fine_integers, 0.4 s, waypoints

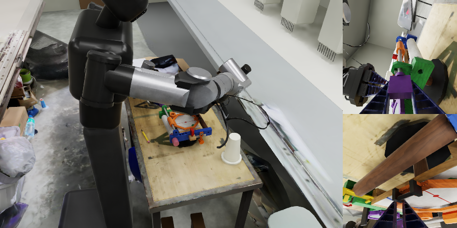R 319 16 114, -43 30 -85, -58 -82 1, 9. L 197 106 117, 18 -98 0, -33 -6 -94, 28. Camera 113 -981 905, 9 78 -62, 99 -12 0
31937,1560,11373,-27431,8743,7803,937,19706,10632,11734,5557,-20673,21356,2785

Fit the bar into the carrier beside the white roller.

31916,1549,11374,-27436,8737,7815,0,19793,10708,11730,2882,-22545,22831,0
